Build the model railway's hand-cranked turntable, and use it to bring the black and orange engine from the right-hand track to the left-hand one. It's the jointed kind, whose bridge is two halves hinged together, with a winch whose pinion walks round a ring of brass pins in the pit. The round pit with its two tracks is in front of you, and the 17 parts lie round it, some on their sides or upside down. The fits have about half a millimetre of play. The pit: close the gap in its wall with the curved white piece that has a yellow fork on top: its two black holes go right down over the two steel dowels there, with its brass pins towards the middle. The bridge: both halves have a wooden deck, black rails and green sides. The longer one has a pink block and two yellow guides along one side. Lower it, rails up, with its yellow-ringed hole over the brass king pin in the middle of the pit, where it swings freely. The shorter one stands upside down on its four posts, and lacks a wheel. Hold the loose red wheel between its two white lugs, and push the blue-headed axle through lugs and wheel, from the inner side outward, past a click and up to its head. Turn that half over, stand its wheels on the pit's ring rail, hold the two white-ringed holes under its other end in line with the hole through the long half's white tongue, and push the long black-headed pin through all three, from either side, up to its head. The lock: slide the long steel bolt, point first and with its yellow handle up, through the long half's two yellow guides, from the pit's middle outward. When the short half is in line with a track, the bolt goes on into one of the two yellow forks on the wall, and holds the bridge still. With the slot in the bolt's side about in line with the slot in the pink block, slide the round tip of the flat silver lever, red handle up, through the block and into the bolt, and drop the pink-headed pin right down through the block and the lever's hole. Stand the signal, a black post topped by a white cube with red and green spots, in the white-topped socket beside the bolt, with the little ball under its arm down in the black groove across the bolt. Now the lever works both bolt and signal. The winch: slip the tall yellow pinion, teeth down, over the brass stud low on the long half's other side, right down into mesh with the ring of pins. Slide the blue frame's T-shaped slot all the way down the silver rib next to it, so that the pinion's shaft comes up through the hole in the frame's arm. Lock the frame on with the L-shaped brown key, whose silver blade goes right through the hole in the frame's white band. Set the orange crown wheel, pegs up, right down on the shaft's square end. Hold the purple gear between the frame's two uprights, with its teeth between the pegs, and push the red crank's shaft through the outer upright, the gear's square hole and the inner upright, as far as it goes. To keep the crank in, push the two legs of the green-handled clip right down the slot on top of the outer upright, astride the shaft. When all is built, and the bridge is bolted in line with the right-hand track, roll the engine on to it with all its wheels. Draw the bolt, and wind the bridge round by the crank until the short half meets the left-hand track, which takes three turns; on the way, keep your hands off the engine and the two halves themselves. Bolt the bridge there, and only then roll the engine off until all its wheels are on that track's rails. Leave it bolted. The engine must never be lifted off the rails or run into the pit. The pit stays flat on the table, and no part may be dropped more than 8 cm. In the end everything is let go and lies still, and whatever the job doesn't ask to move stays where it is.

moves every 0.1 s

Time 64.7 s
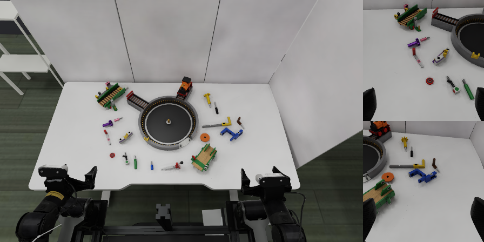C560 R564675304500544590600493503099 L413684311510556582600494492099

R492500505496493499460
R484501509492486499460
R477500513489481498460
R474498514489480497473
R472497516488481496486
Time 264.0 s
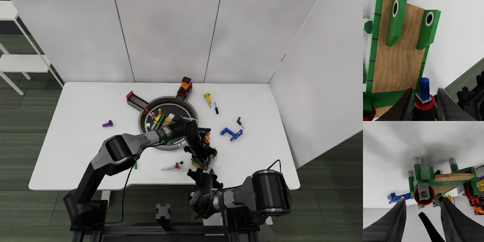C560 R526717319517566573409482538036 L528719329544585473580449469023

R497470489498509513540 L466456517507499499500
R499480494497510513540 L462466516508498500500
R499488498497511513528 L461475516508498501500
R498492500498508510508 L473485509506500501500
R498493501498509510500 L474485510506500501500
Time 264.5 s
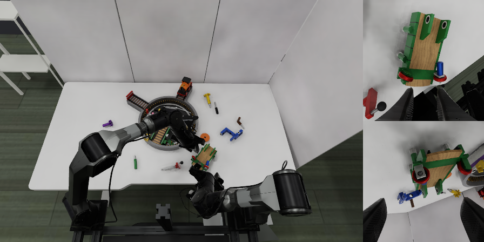C560 R526710317516570570417471548077 L515707336545588481581452468023

R499493501498510511500 L470483510507500500500
R499492501497512513500 L464479513509499500500
R498493501498509510500 L474483510507499500500
R498494501498510510500 L474484511508499500500
R498494501498511511500 L471483511509499499500
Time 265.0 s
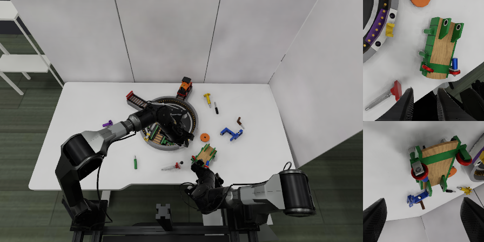C560 R527709318517573566428464559077 L503700340544589489582455465023

R498493502497514512500 L464480513511498499500
R498494501498510510500 L475484511509498499500
R498494501498510509500 L474484511509498499500
R498494501498511510500 L471483511510498500500
R498494502498514512500 L464480512511498500500
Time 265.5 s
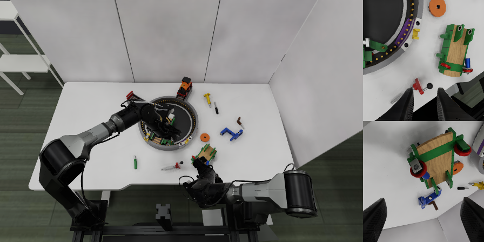C560 R527708319520577561442459570077 L491694344544590500584459463023

R497495501499510510500 L474484510509498499500
R497495501499510509500 L473485510509498500500
R497494502498512510500 L470484510510497500500
R498494502498514512500 L463481511512497500500
R497494502498510509500 L474485509510498500500
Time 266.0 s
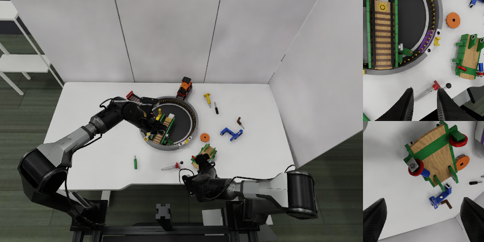C560 R528707320521580556458456579077 L478688348543589513586464463023

R497495501499510509500 L473485508510498500500
R497495502498512510500 L469484508511497501500
R497495502498514511500 L462481509513496501500
R497495502499511509500 L473486508511497501500
R496494501499511509500 L473486508511497501500
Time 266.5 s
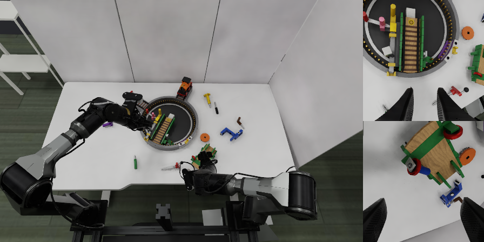C560 R529707320523583551474455585077 L466682351541588526588470463023

R496494502499512510500 L469485507511496502500
R497494502498514511500 L462481508513495502500
R497495502499510509500 L472485507510496502500
R496495502499511509500 L472486507511496502500
R496495502499512509500 L469485506512495503500
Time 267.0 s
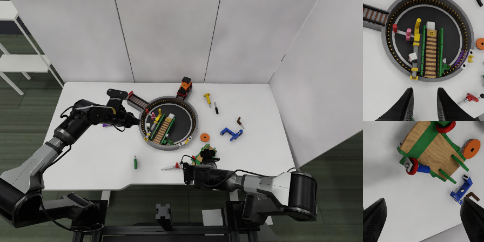C560 R529706321524586546491455589077 L454677354536585539591477466023

R495495503499514511500 L461482507514494504500
R496495502499510508500 L472485506510496503500
R496496503499512509500 L472486505510496504500
R495496503499514510500 L468485505511495505500
R495496503499515510500 L467484505512495505500
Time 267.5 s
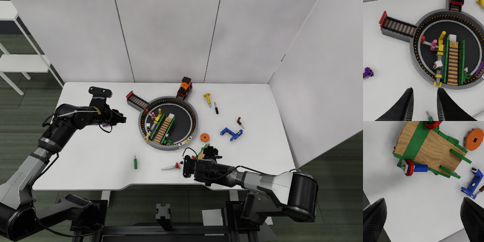C560 R530706322523589540511457589077 L441671356528581552595486471023

R495496504498517511500 L467484505512494505500
R495497504498520511500 L468485504511495505500
R496497505497522512500 L472486504509495505500
R495498505497523512500 L477488503508496505500
R496498505497523512500 L486492502506498503500
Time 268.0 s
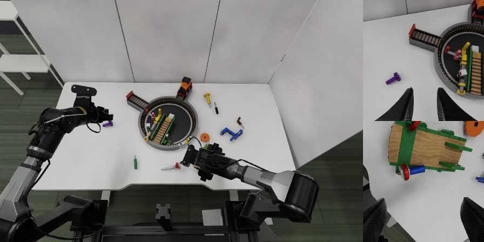C560 R530705323522593530541463583077 L429666358519576562597494477023

R495499505497524511500 L493494502504499501500
R495499506497524511500 L497497501
R494499506497524511500 L500497501
R494499506496524511500 L500497501
R494500507496524511500 L500497501
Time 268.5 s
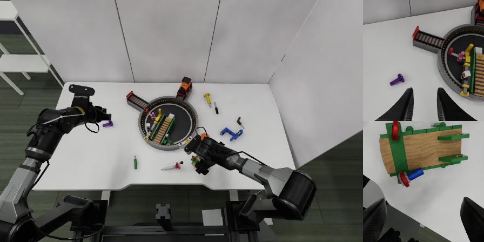C560 R530706325519597519570474566077 L428666358518575563597496478023

R494500507496524510500 L500498500
R494500508497524509500
R494500508497524509500
R494500509496524509500
R494501509496524509500
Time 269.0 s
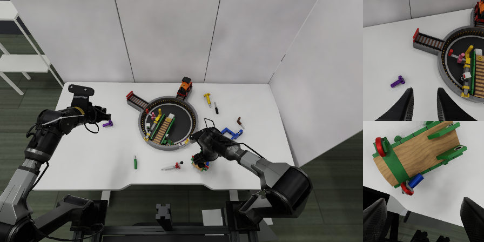C560 R530707328513599507590485540077 L428665358518574564597496477023

R494501510496525509500
R494501510496525509500
R494501511496525509500
R494502511495524508500
R494502512495524508500
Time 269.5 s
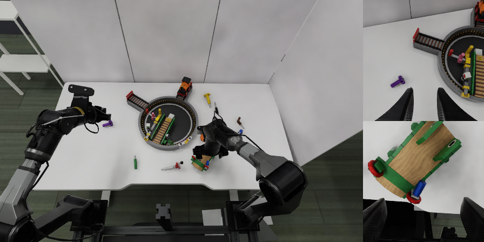C560 R530709331505600496600495507077 L428665358518574564597496477023

R494503512495524507500
R494503512495524507500
R495504513495524507500
R495504513494524507500
R495505514494525506500
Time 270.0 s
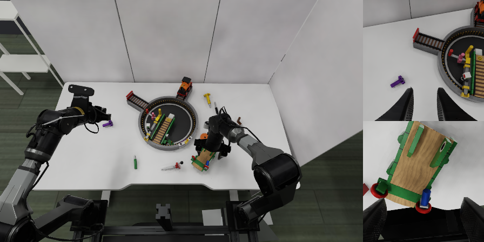C560 R530712334495599486597501474077 L428665358518574564597496477023

R495506515493525506500
R496508515493524506500
R496509515492524505500
R496511513493520504500
R496512512494515503500
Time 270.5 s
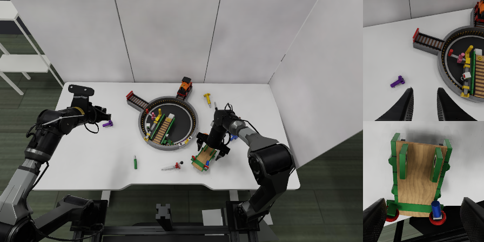C560 R530717337486596476584499446077 L428665358518574564597496477023

R496511510496511502500
R496509510498508502500
R496507509500506502500
R496507509502504502500
R496507508503502502500
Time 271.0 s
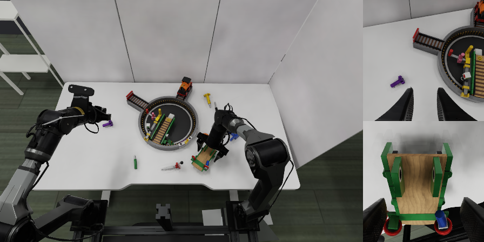C560 R530721338483594472580497440077 L428665358518574564597496477023

R496508507503502501500
R497508505502502501500
R497505503
R497503503
R497501503
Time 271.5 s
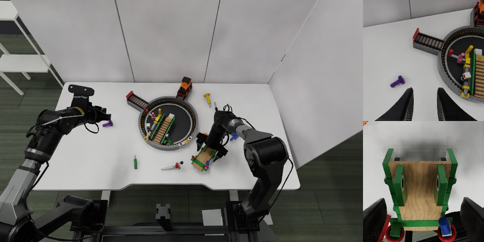C560 R530723339483595473579497439077 L428665358518574564597496477023

R497501503
R497501503
R498501503
R498501503
R499500502
hold
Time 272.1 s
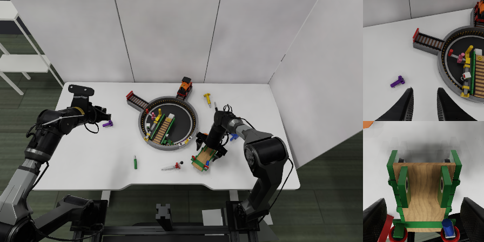C560 R529723339482595474578498438077 L428665358518574564597496477023

hold
hold
R499506499
R499511498
R499513498
R499509498
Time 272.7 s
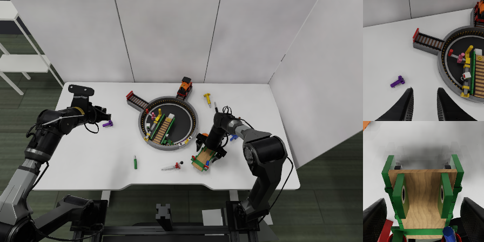C560 R529726339481595474577498437077 L428665358518574564597496477023

R499508499
R499508498
R499509498
R498509498
R498507498
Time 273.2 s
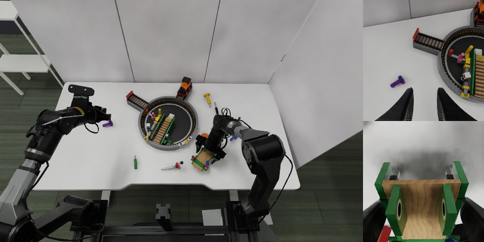C560 R529729339481595475577498437077 L428665358518574564597496477023

R498506498
R499504498
R500502499
hold
hold
hold
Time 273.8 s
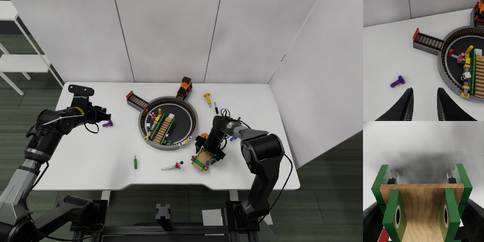C560 R529730338481595475577498437077 L428665358518574564597496477023

R500500499500498500460
R500501499500499500460
R500500499500499500460
R500500499500499500460
R500500499500499500460
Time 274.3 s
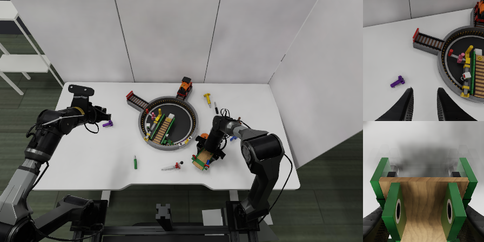C560 R529730338481595475578499437060 L428665358518574564597496477023

R500500499500499500460
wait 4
R500490500 L510506502496500495500
R500479500 L520512505491499490500
R500473504507498500490 L529518507486499485500
R499469510515495500490 L534521508483498483500
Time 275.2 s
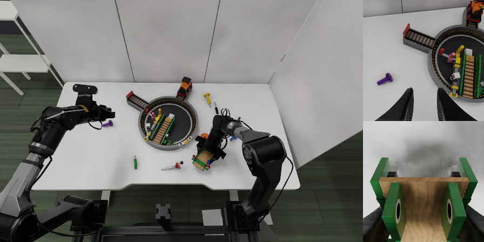C560 R528726338482595476580500440060 L433668360525577559597484479023

R499473516521493499490 L537523506481497482500
R499479517523492499490 L537523505480497482500
R500484519524491499490 L537523505480497482500
R499485521525491499490 L538522504479497483500
R498484523525490499490 L538522504479497483500
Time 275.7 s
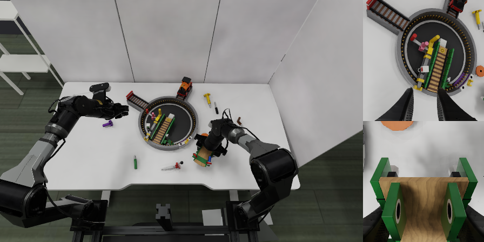C560 R528721342486599501587513453060 L447677363542581540590458492023

R498483524525490500490 L538522503479496484500
R497483524525489500490 L537522503478496484500
R496482525525489500490 L537521502478496484500
R495481525525488500490 L537521502478496484500
R494481526525488500490 L538520502478496485500
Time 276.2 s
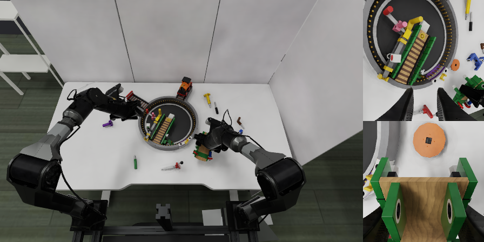C560 R527717348486595527594522474060 L460685365557579522579440513023

R493480526526488501490 L538520502477496485500
R492479527526487501490 L537520501477496485500
R491478527526487501490 L537520501477496485500
R489477527525486501490 L537519500477496486500
R487477526525486502490 L537519500477496486500
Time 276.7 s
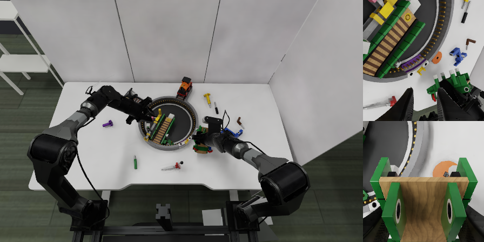C560 R525714355480584550597524498060 L474694368571571506564433538023

R486476526525485502490 L537518500477496486500
R484475526525485503490 L536518500478497487500
R483475525525485503490 L535517500479497488500
R482476524524485504490 L530515497485499491500
R482478523523484504490 L526513495491500494500
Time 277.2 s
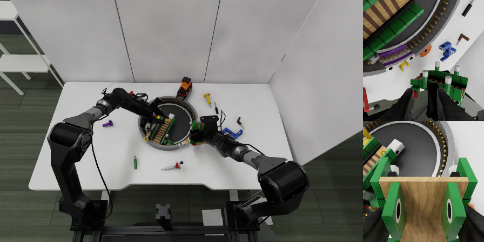C560 R520710362466567566594521527060 L486701370580560495550437559023

R481479522522484504490 L517507494495501497500
R480478520521484506490 L511503496498502498500
R479478518521483507490 L505502498
R478478516521482507490 L504502498
R477479513520482508490 L504501498
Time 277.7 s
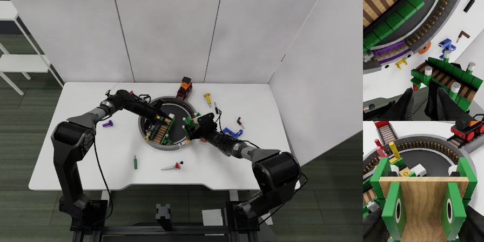C560 R513706368447548570584516552060 L488702369581558494549437560023

R477480511519482509490 L504501498
R483481509514487508490 L503501498
R485480508513489508490 L502500497
R486480509512490508490 L501500497
R487480510512490509490 L501499497
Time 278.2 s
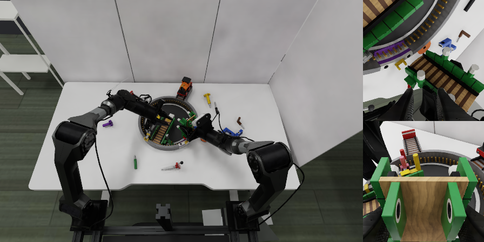C560 R507706369432535564572514569060 L489703369581558493550437560023

R489480509511492508490 L501499498
R490481508510492508490
R490483508510491508490
R490485508510490509490
R491485507509492508490
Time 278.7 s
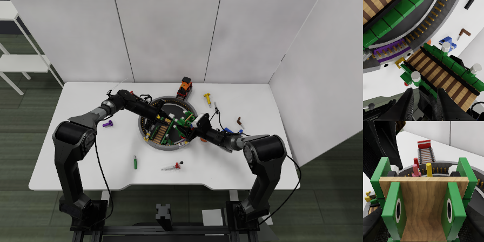C560 R503706369422525557562513578060 L489703368581558493550437559023

R494484506507495507490
R497484507506498505490
R499484508505499504490
R500484508505500504490
R500484508505500504490
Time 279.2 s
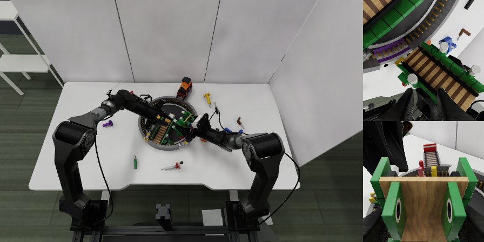C560 R502705369420522555559512580060 L489703368581558493550437559023

R500485508504500504490
R500487506503500503490
R500492503
R500496501
R500497500
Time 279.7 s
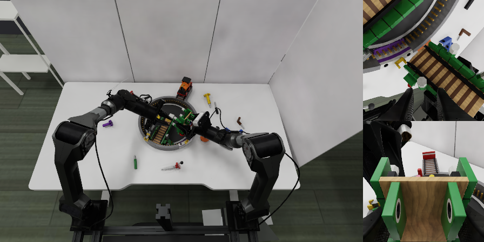C560 R502703371419518556558511580060 L489703368581558493550437559023

R500498500
R500498500
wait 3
L504504499
L508507498
L511509498500499501500
L510509500
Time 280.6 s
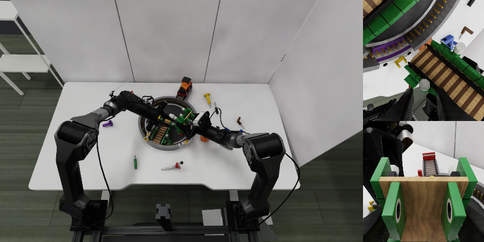C560 R502702371419518556558512580060 L492704367581558491551437559023

L508509501
L504507502
L504507502
L505508501
L506509501
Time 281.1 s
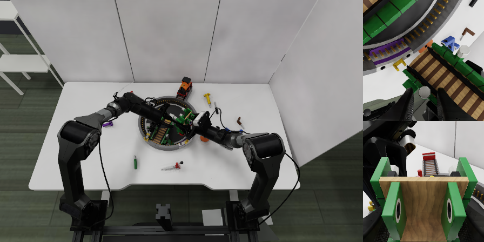C560 R502702371419518556558512580060 L494706367581558492550438560023

L505507501
L503506501
L501505502
L500504502
L499504502
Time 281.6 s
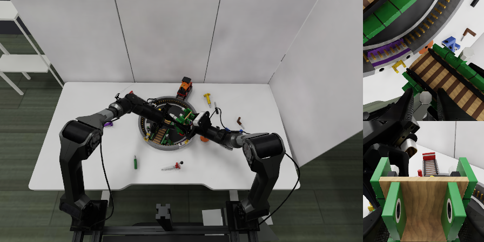C560 R502702371419518556558512580060 L495707367581558492550438560023

L499503502
L499503502
L500502501
hold
hold
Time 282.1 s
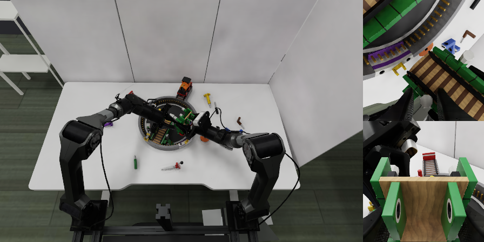C560 R502702371419518556558512580060 L495708367581558493550438560023

hold
hold
L500500500500500501477
L500500500500500501477
L500500500500500501490
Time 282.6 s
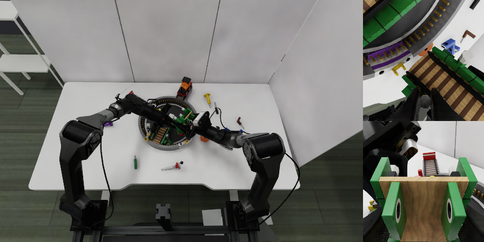C560 R502702371419518556558512581060 L495708367581558493550437560011

L499500500500500501490
L499500500500501501490
hold
hold
hold
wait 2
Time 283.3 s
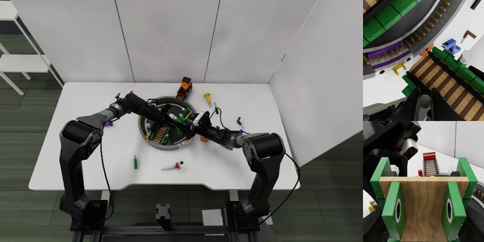C560 R502702371419518556558512580060 L495708367580559493551438560011

R500500501501500500514
R500500501501500500514
R500500500501500499512
L501498500
R501502500 L501496500
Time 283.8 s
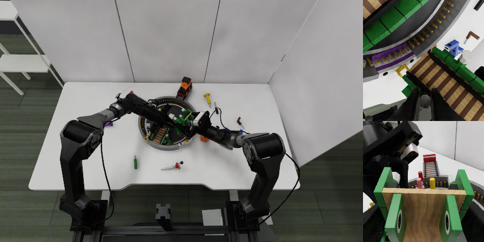C560 R502701371419517556558511581072 L495709367580560492552439560011

R501503500 L501496500
R510500494 L501496500
R519498488 L501497500
R525497484 L501497500
R524497483 L500498500
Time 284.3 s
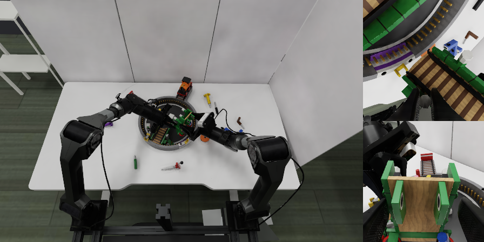C560 R508700369420518557559509580072 L495709367580559492551439560011

R518497484
R510500488
R508501488
R507502489
R508502489
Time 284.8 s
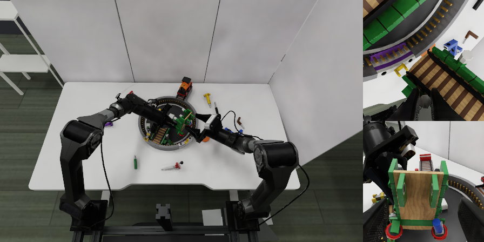C560 R513698366420517557559509580072 L495709367580559492551438560011

R507502489
R507502489497499501500
R506502489497499501500
R506503490
R503503491
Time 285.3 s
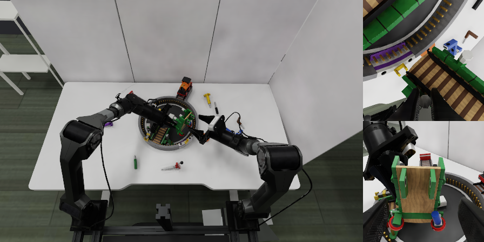C560 R516697364420517558559509580072 L495708367580559492551438560011

R501504493
R499504494
R499504494
R499504494
R499504494
R499503496
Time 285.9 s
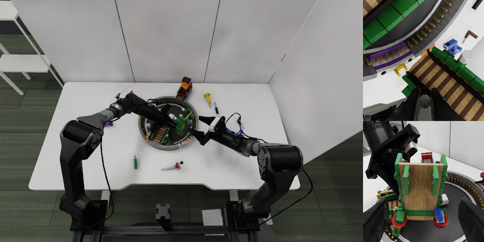C560 R516697363419517557559510580072 L495708367580559492551438560011

R500502498
hold
hold
hold
hold
R507499495500504497460
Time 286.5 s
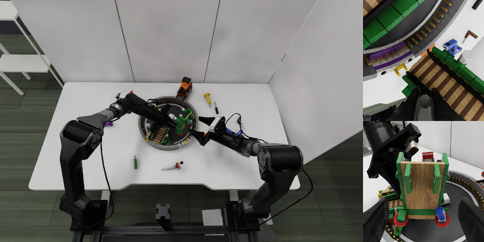C560 R516697362419517556559511580066 L495708367580559492551438560011

R514497490501508495460
R522500494500514490472
R528504503500518487491
R531509513499520485500
R532512517497520484500
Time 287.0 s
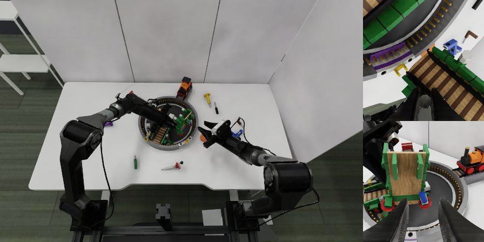C560 R525697361434527570574503568031 L495708367580559492551438560011

R533514520495520484500
R533515521494520485500
R532514524492519486500
R531512527491519486500
R530512528489518488500
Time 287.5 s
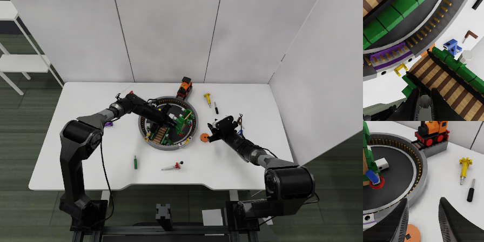C560 R537703368461546580588493547031 L495708367580559492551438560011

R529514528488518489500
R527518527485517491500
R524521527483516492500
R521522527481516494500
R519523528481516495500
